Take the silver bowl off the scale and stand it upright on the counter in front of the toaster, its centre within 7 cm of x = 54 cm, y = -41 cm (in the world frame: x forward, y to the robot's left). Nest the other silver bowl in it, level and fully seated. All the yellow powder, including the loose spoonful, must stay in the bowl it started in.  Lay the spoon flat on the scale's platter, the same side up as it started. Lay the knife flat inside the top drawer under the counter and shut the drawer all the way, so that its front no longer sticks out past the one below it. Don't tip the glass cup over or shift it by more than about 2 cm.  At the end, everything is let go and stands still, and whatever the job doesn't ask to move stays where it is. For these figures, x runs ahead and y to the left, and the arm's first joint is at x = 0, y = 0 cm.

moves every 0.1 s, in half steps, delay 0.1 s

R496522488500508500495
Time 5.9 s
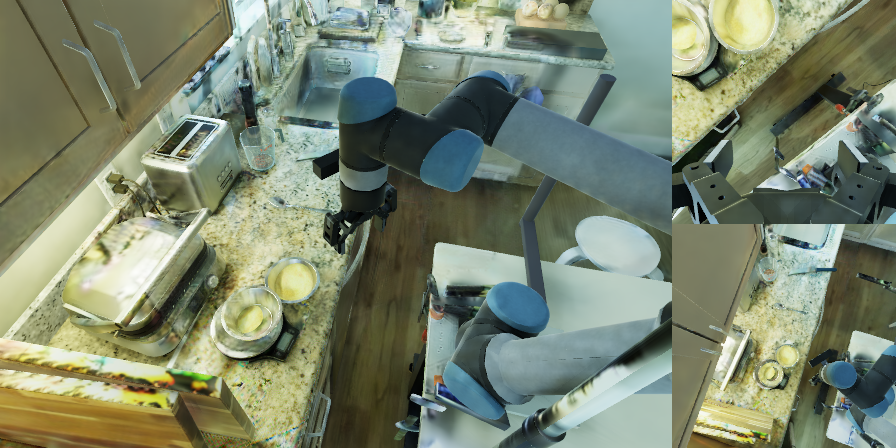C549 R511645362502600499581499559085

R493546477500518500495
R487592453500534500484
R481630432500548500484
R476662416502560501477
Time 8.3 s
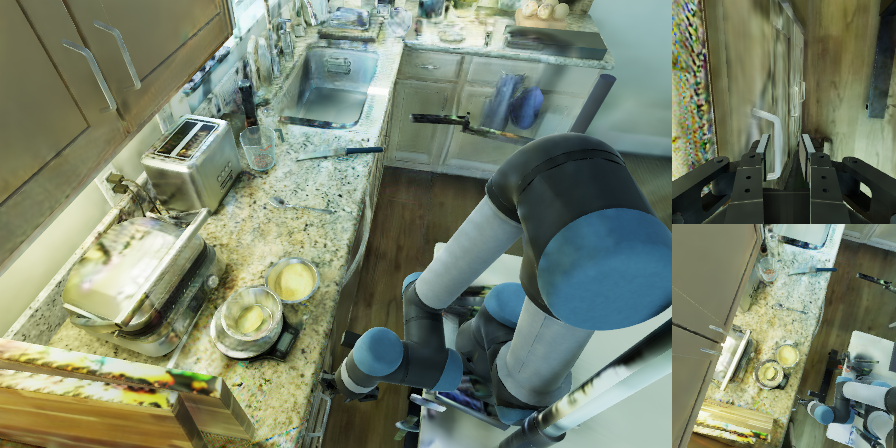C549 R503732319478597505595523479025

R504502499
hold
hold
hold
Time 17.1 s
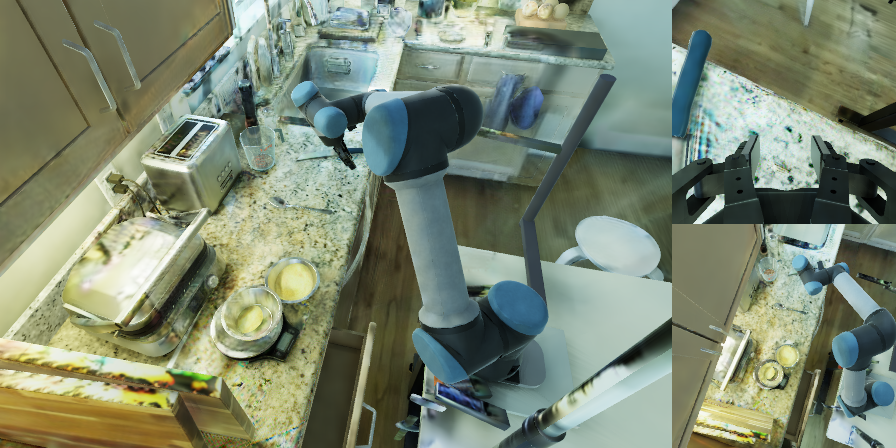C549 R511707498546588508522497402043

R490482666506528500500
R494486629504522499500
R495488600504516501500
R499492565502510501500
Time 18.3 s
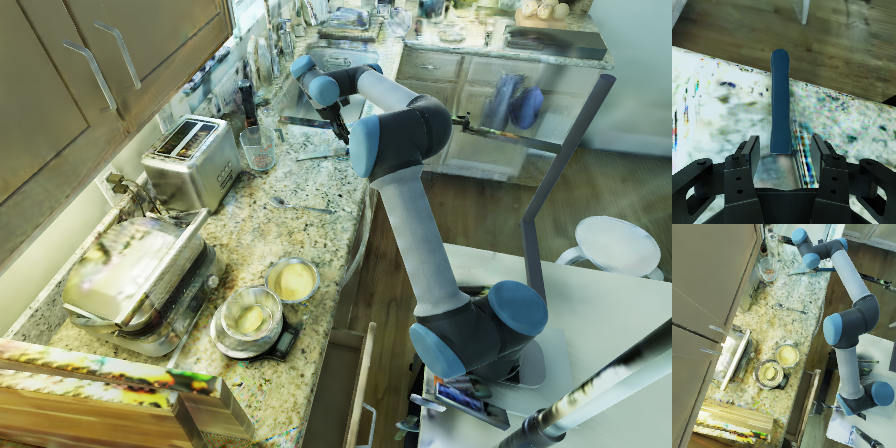C549 R509705524547588503507500400043

hold
hold
hold
hold
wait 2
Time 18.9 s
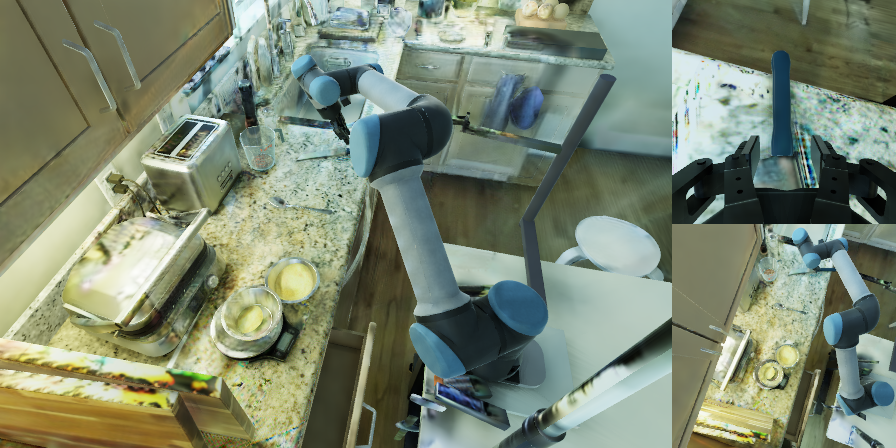C549 R509705524547588503507500400043

R498496499
R498496499
R497496501
hold
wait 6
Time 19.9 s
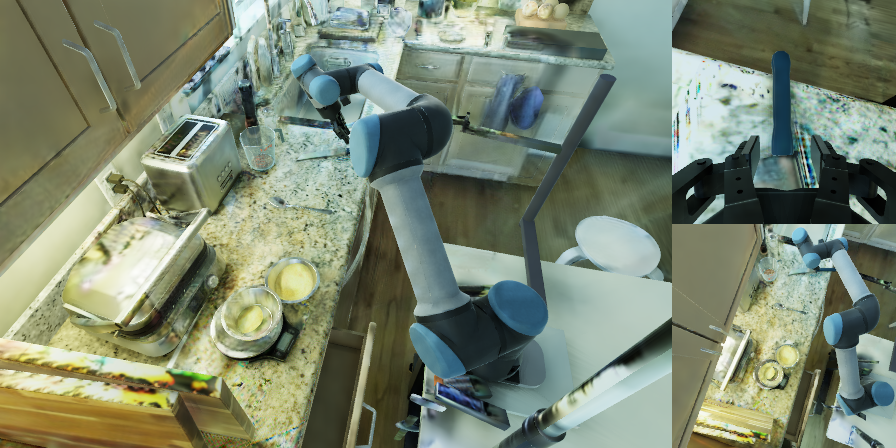C549 R509704524547588503507500400043

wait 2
R511524504
R523544508500496500500
R533564509
R544578509
R542576506
R539570505
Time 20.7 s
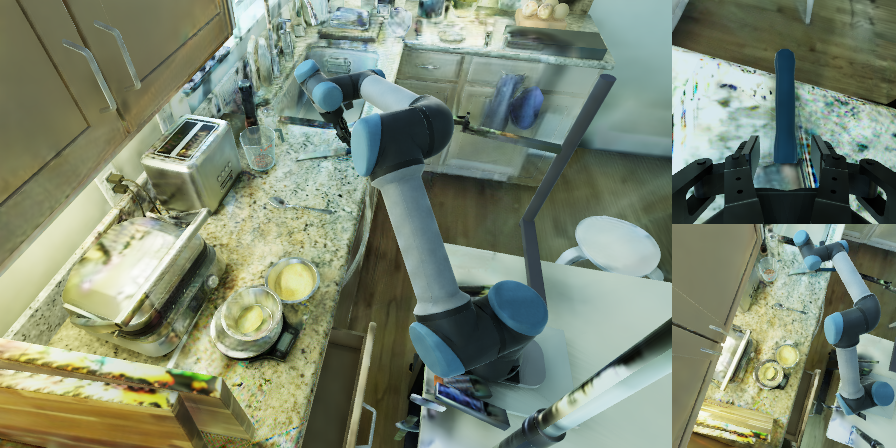C549 R512710526547588504508500400043

R529552502
R519536500
R513524500
R509516499
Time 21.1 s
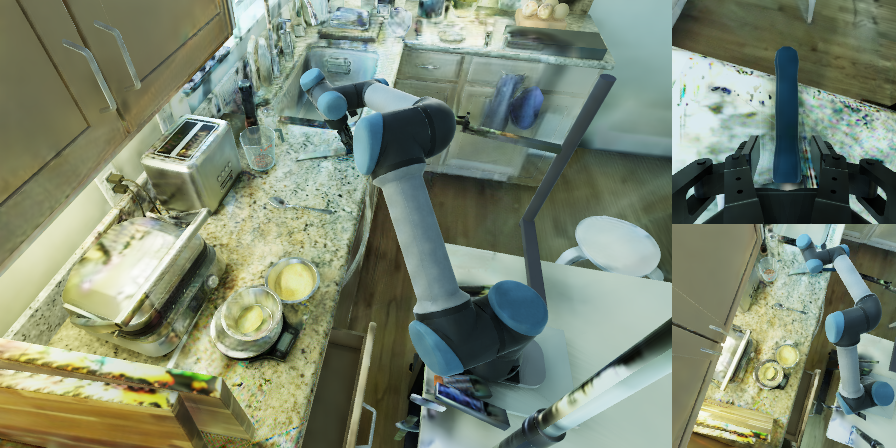C549 R515715526547588505509501400043

R506512500
R506510500
R504508499
R504506499
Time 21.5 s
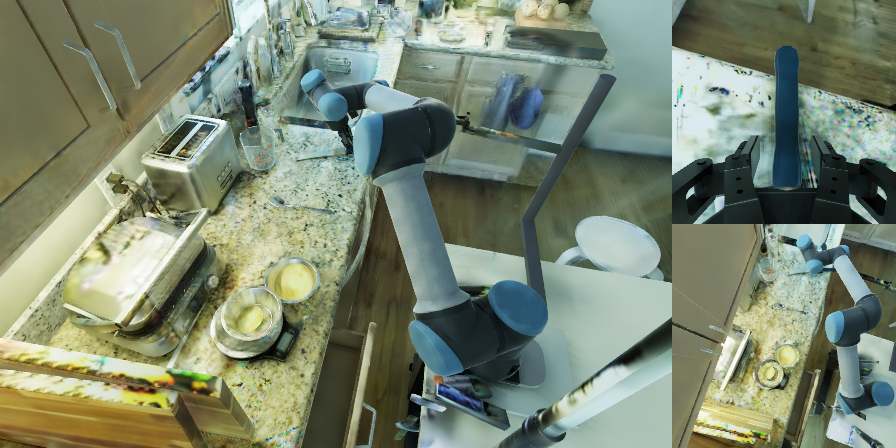C549 R516717526547588504509500400043

R503504499
hold
hold
hold
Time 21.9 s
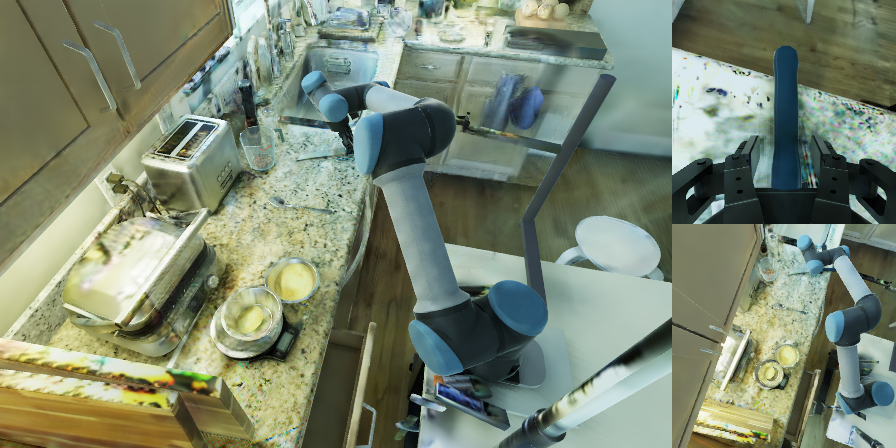C549 R516717526547588504509500400043

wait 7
R500498500500500500460
R500498500500500500460
R500498500500500500460
hold
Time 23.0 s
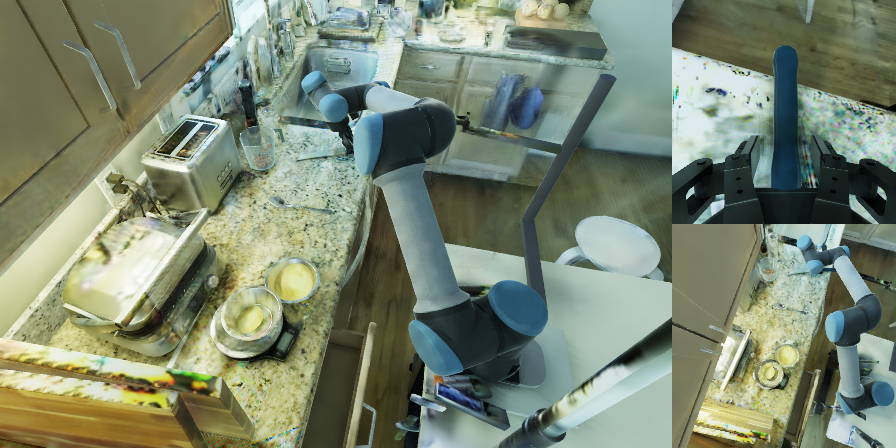C549 R516718526547588504509500400036

R500500500500500500470
R500500500500500500475
R500500500500500500475
R500500500500500500475
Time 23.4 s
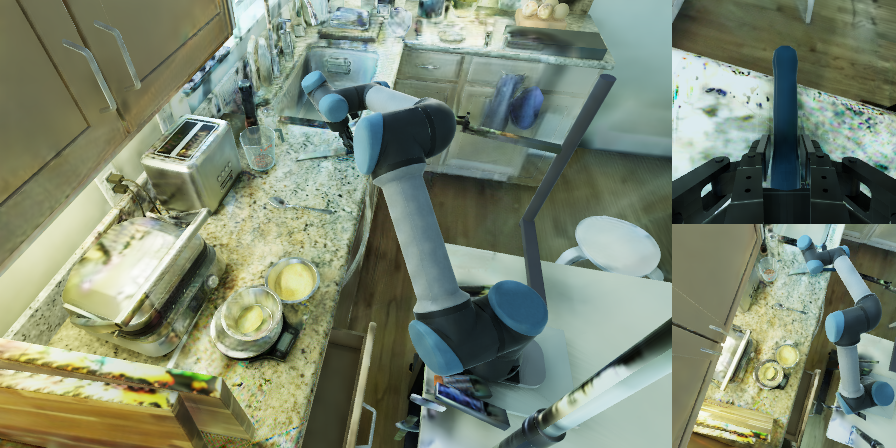C549 R516717526547588504509500400025

R496482494
R492464487500504500490
R476454454500510500490
R462446426500516500490
R442452385500526500490
R428462353500532500490
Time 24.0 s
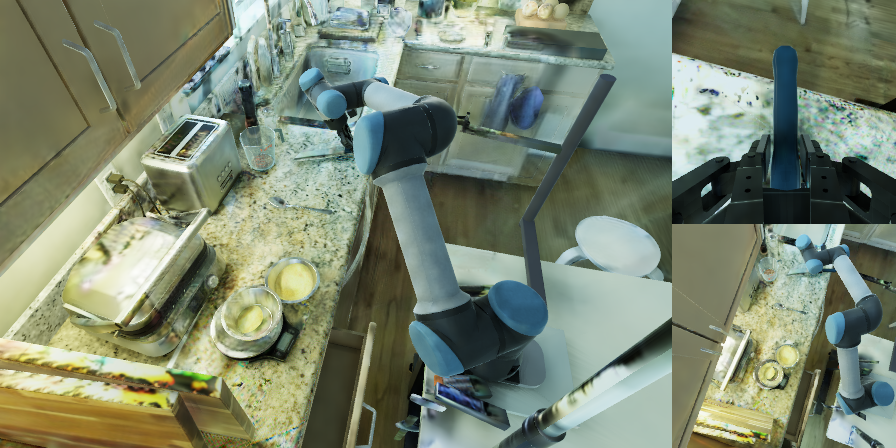C549 R514713521547588502505500400025

R419474328500536500490
R413484316500540500490
R416496319502538501490
R418506326502536501490
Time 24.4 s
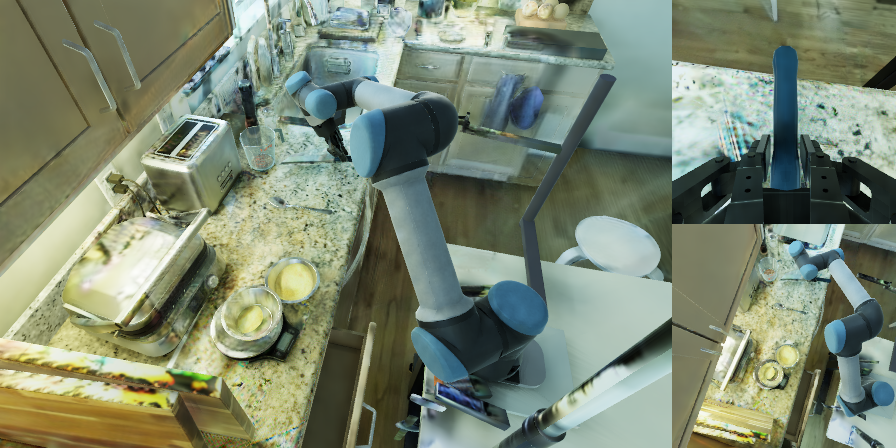C549 R505710503547588495491500400025

R432522354500530500490
R444536379500526500490
R463542417500518500490
R476544447500512500490
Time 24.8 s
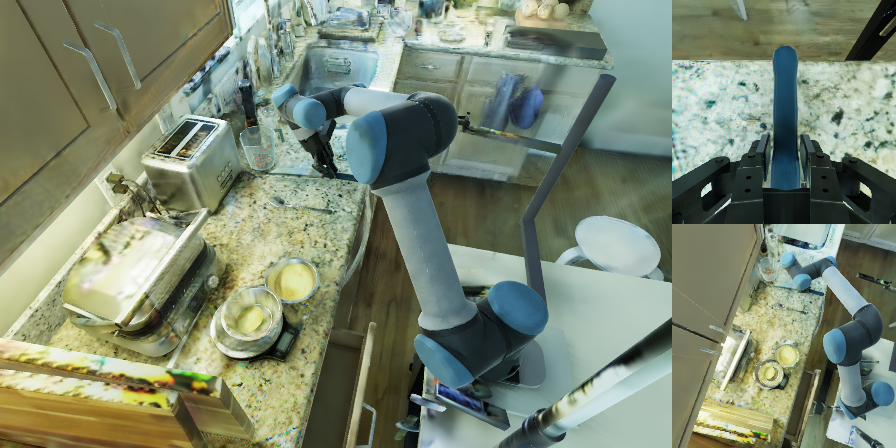C549 R496712485546588489478500403025

R487534470500506500490
R493522485
R497516490
R498510495
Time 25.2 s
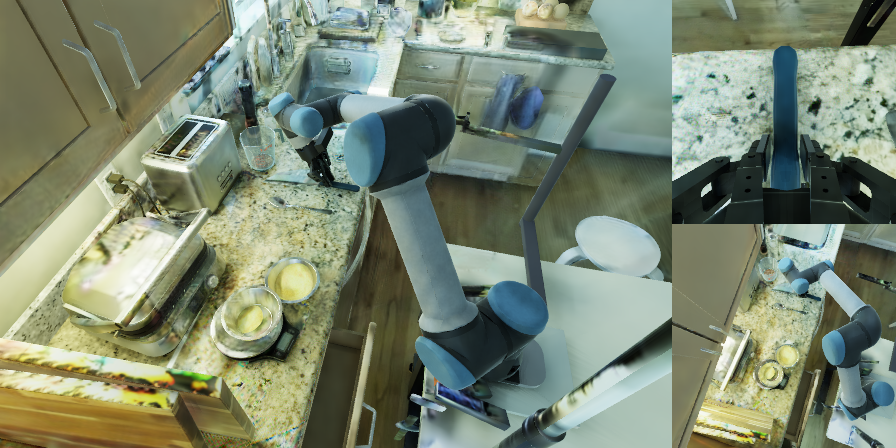C549 R494716480546588488474500403025

R499508496
R499508497
R499506497
R501506498
hold
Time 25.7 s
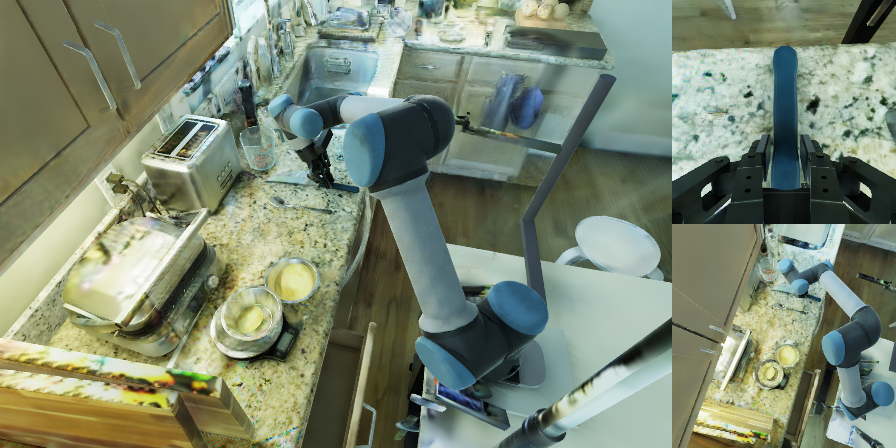C549 R494717480546588488474500403025

hold
hold
hold
R500498500500500500518
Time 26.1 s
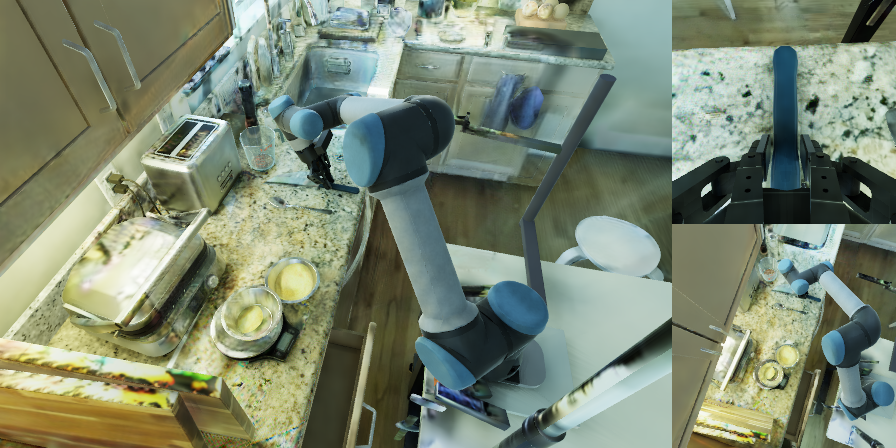C549 R494717479546588488474500403025

R499496502500500500518
R499496502500500500518
R499496502500500500518
R510492497505500516513
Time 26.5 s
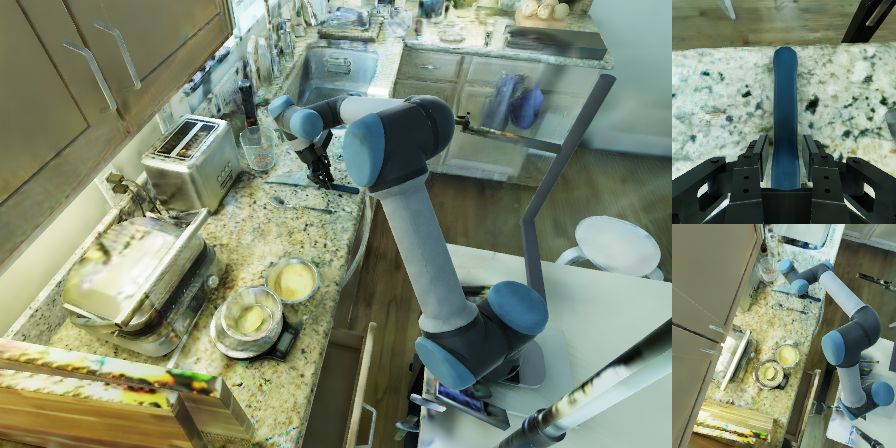C549 R494717479546588487474500403036

R521488495509500530500
R537486490515500554500
R551484488520500570500
R560488485523500582500
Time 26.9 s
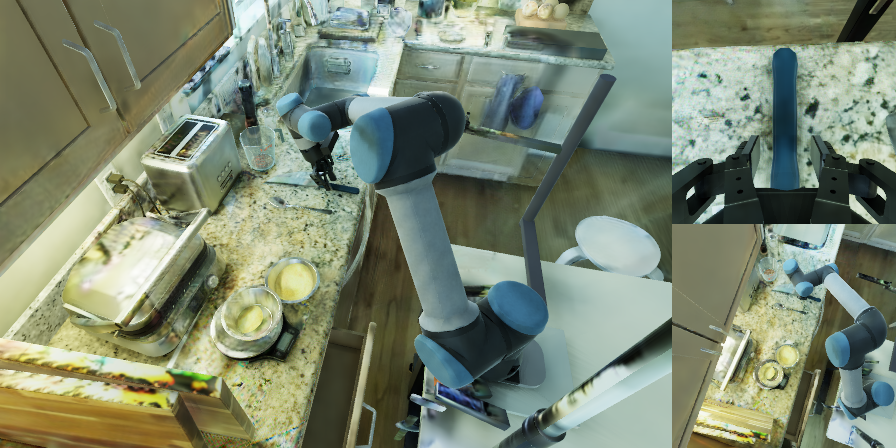C549 R496717479536593490474499403043

R565490484524500589500
R563496484525500587500
R561500483525500582500
R549504485521500569500
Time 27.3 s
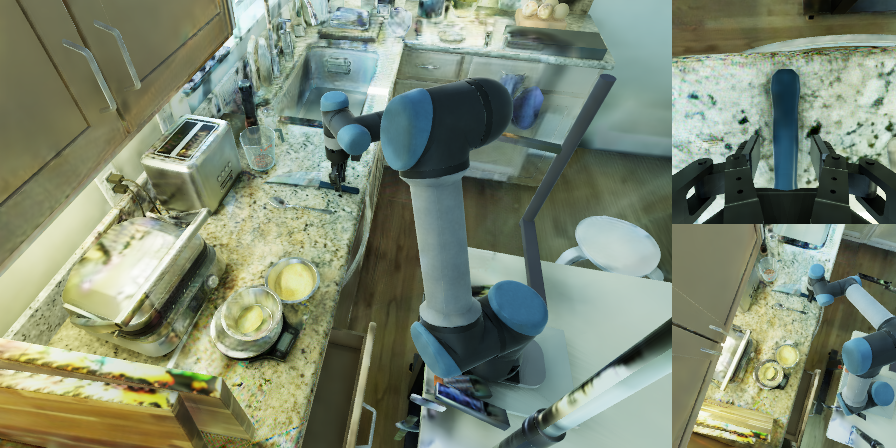C549 R503717477501600498474499404043

R540504488517500555500
R528502493513500536500
R518500496509500522500
R511498498506500513500
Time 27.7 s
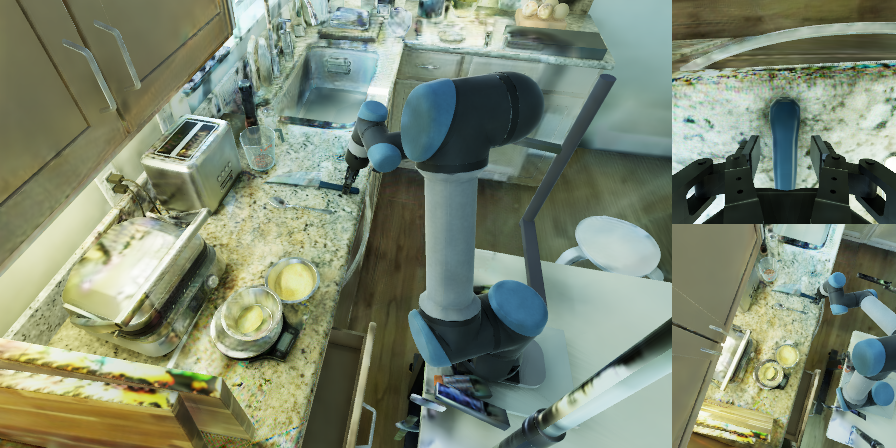C549 R508718475477597505474499403043

R506496500504500506500
R503496499
R502496501
R500496500
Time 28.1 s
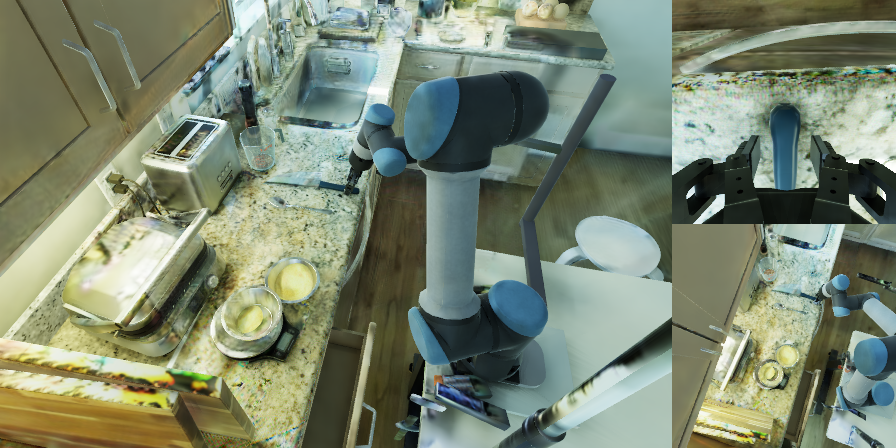C549 R509718475473596507474500403043

hold
hold
hold
hold
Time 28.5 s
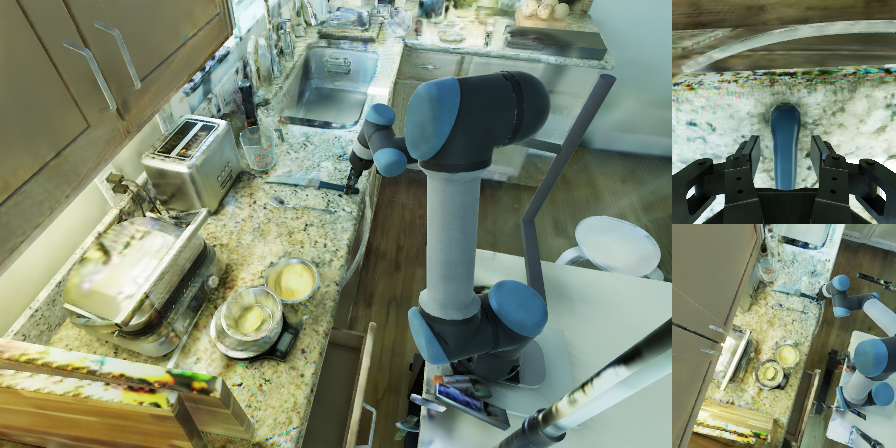C549 R509717475473596508474500403043

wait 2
R500502500498500499460
R500502500498500499460
R500502500500500500460
hold
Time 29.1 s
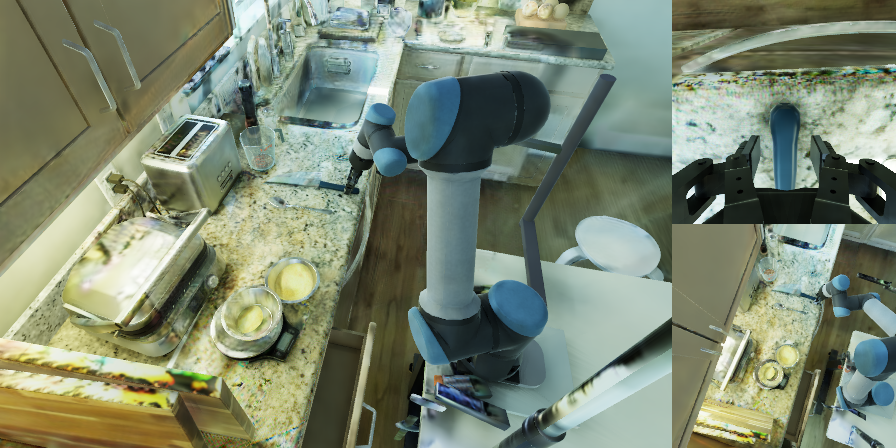C549 R509717475473596507474500403036

R499502502500500500471
R500502500500500500475
R500502500500500500475
R500502500500500500475
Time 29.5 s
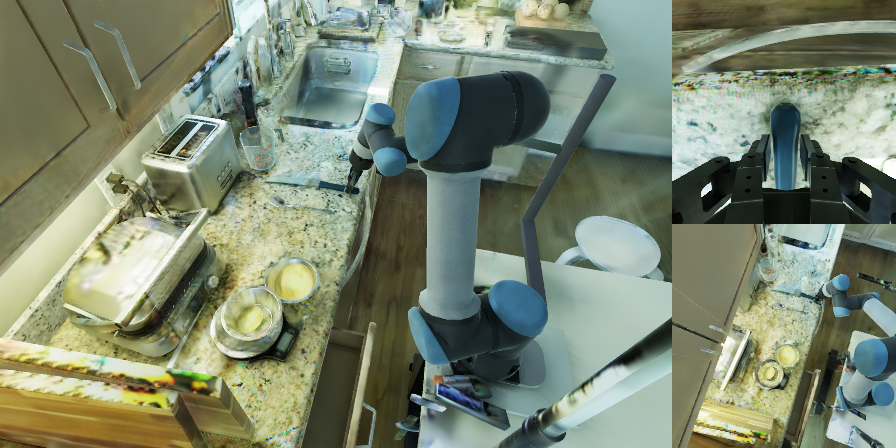C549 R509717475473596507474500403025

R500478494
R501452485499500497490
R500414451501500490490
R498382421504500482490
R497362385505500474490
R497354355507500467490
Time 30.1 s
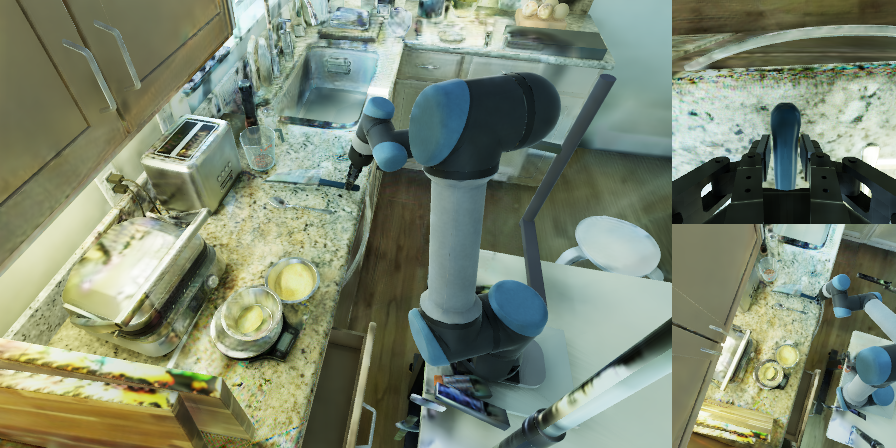C549 R509709471477597507474501404025

R498352334507500460490
R499354320507498456490
R499358313507498454490
R501360308508498452490
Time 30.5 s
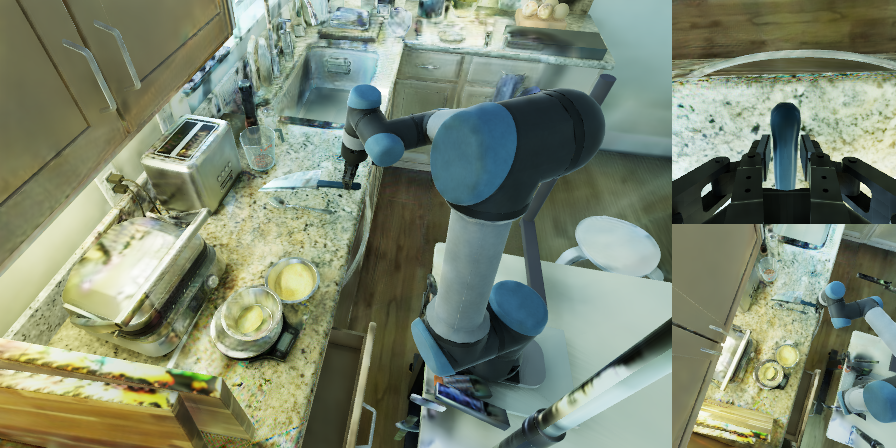C549 R508692452492599510475508404025

R501362306508498452490
R501364306509498450490
R501362306509498450490
R503362306509498450490
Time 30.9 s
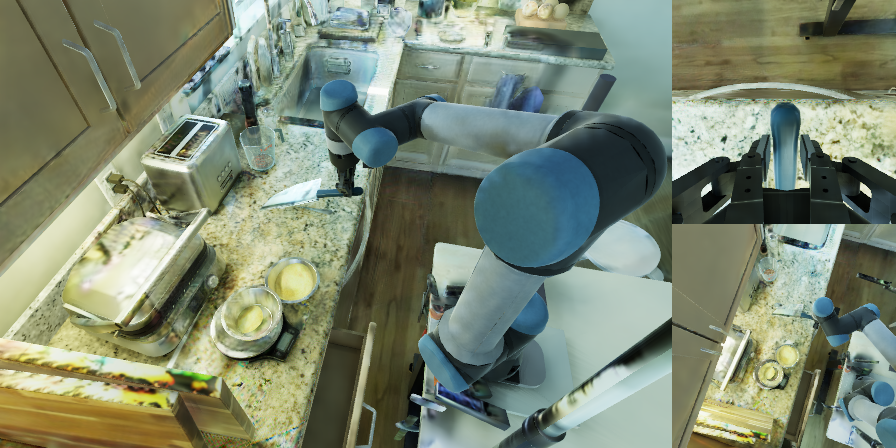C549 R508676429513598512478515404025

R503362306509498448490
R503362306509496448490
R506366305507496448490
R509368302507496448490
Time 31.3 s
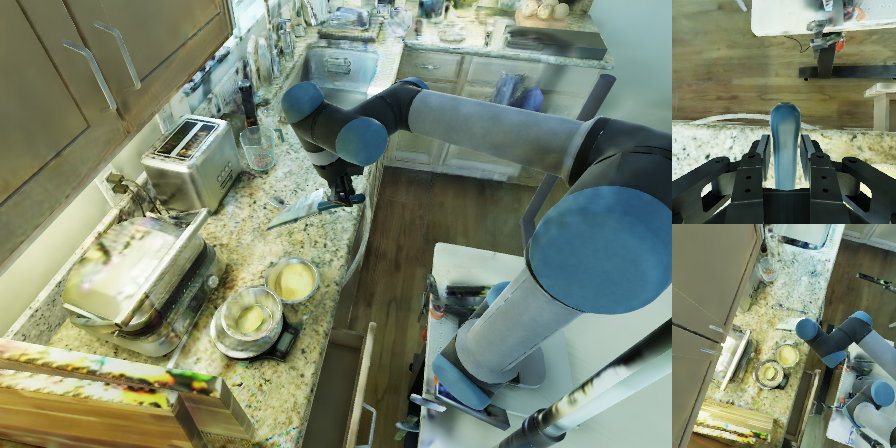C549 R508661406533593515483522404025

R516376298507494448490
R522384294506492447490
R539408300502490452490
R552430304498488457490
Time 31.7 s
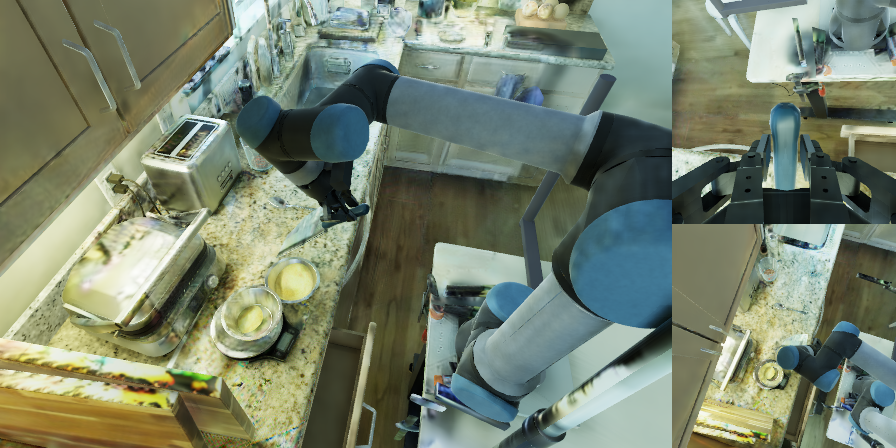C549 R509647382553583518490527404025

R581476319490488469490
R603514328482488479490
R625554344472490490490
R641584356467494497490
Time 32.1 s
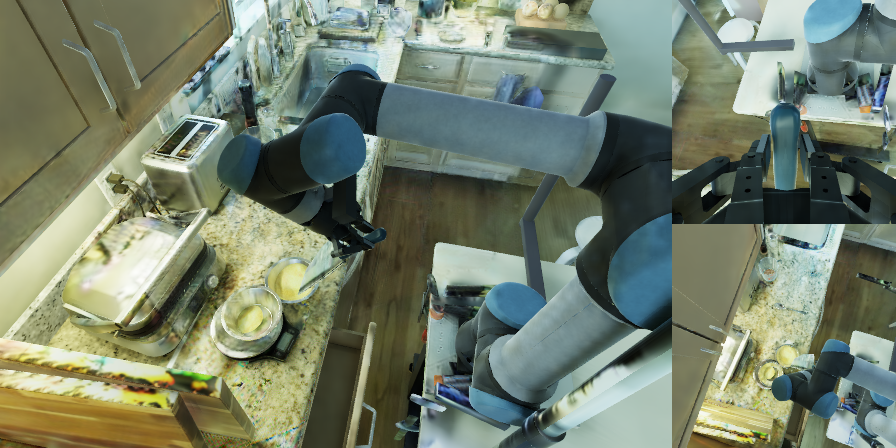C549 R517642359563575518499524403025

R640606370466496501490
R635620384465500503490
R618616403471502505490
R601610416475502504490
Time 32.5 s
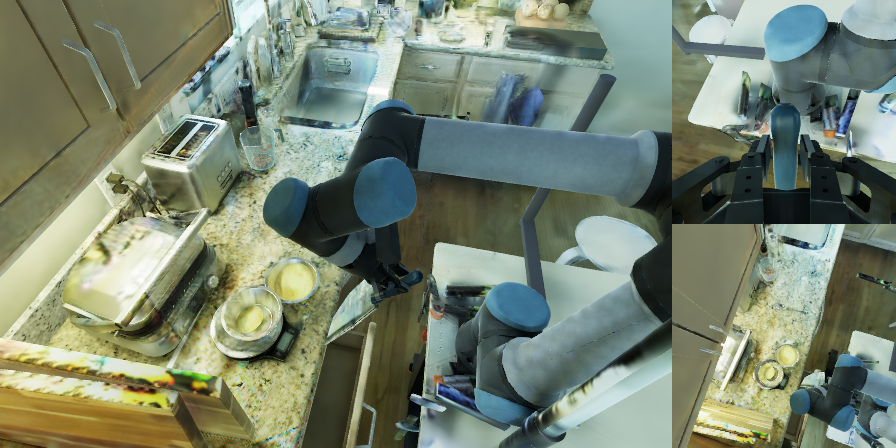C549 R533654343563577509501511401025

R577588436482502504490
R559570451486502504490
R538546469490502503490
R524528481495502502490
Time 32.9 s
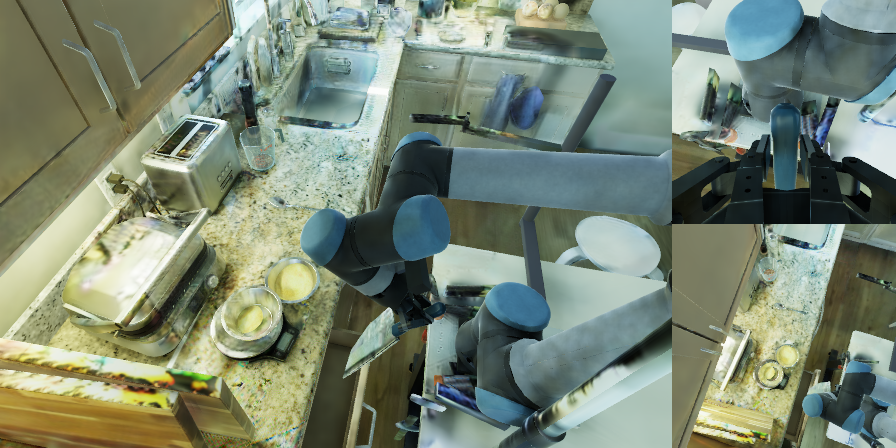C549 R543665335562578501500502400025

R514516490
R508508494
R505504498
R503502497
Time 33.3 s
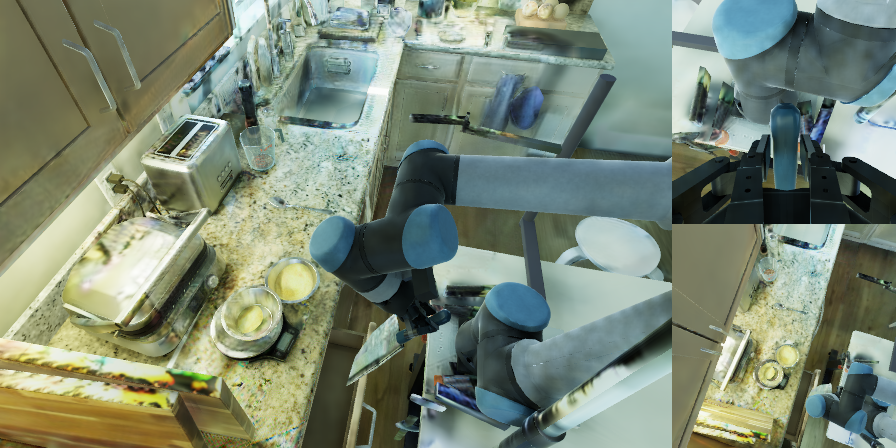C549 R545667333562579500499501400025

hold
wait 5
R489522496499504502490
R478544490501506504490
R458586479499512508490
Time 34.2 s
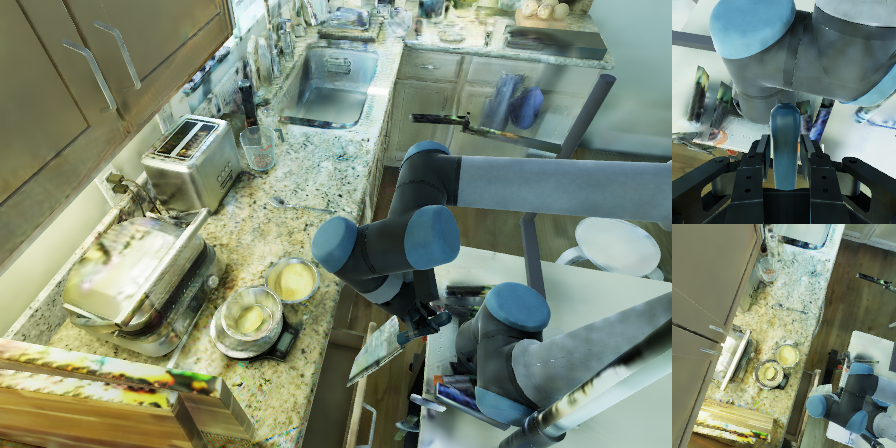C549 R545668333561579499498500400025

R444620472500518513490
R433648468502520520490
R424664468502522524490
R421672471504520531490
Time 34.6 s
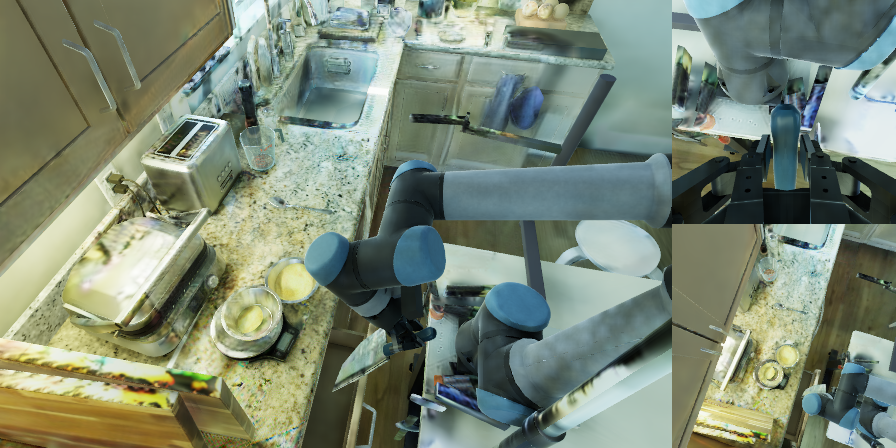C549 R539681330557582496492500400025

R420672475505518535490
R418668480505516540490
R419660485507512542490
R417648490506510544490
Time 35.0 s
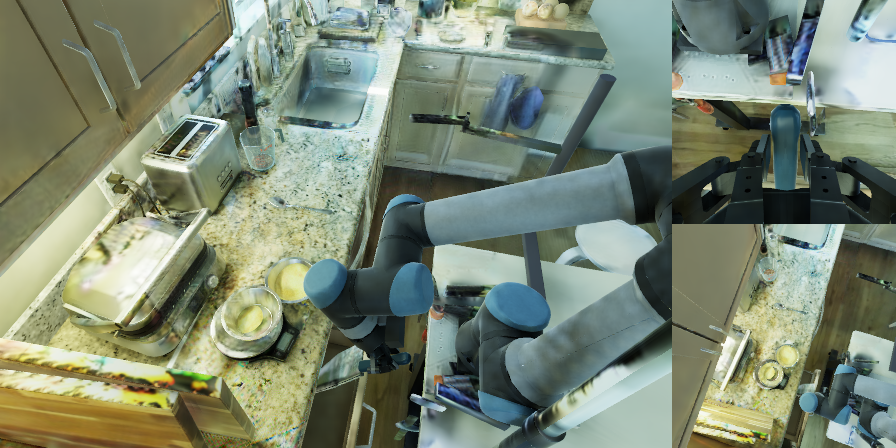C549 R529701327544589493484501401025

R415636496508508545490
R413620502508508543490
R410606505507506541490
R412590510507504536490
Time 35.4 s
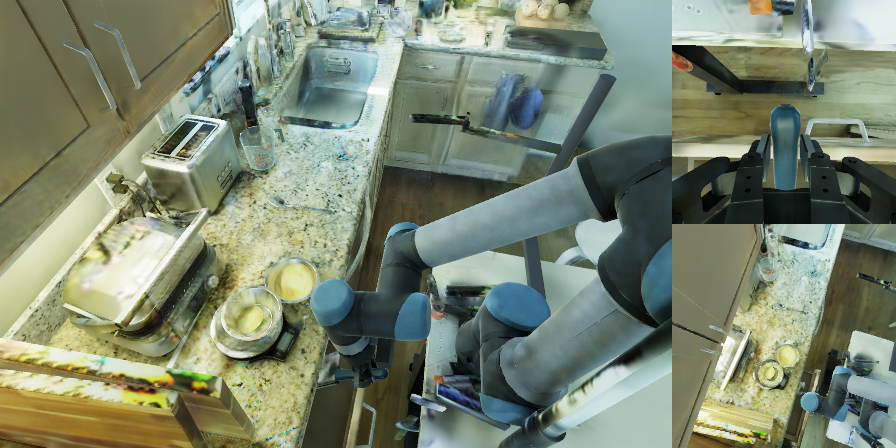C549 R519718327527596495480500402025

R414578511506504532490
R420566513507502530490
R423558514506502525490
R432556513505500527490
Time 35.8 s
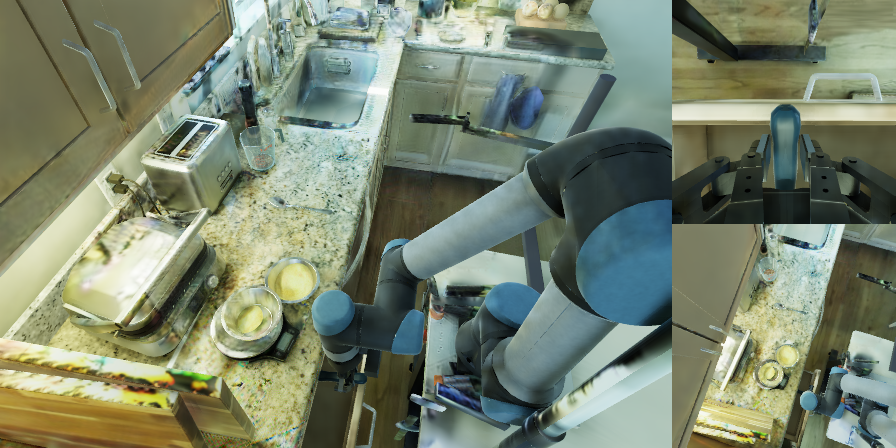C549 R508728328513599497478500402025

R441556511507500530490
R457560508509500535490
R468566506509500541490
R480574504510500544490
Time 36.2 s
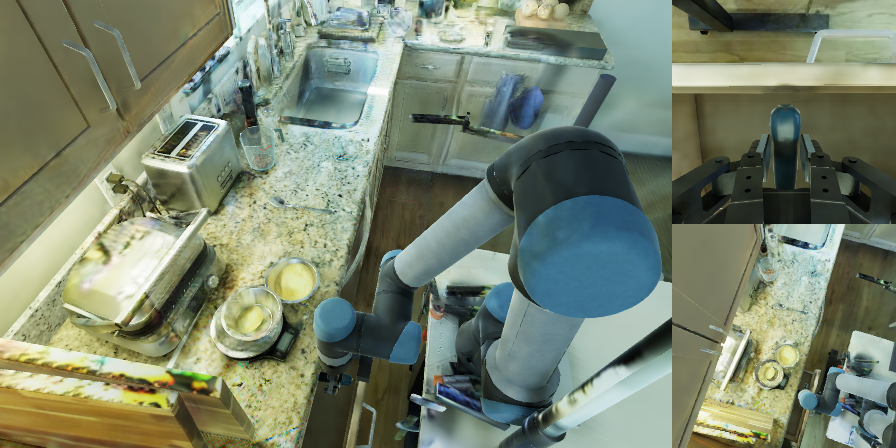C549 R501735330500600500478500402025

R487580502510500544490
R489586502509500537490
R491592501507500530490
R490590503505500523490
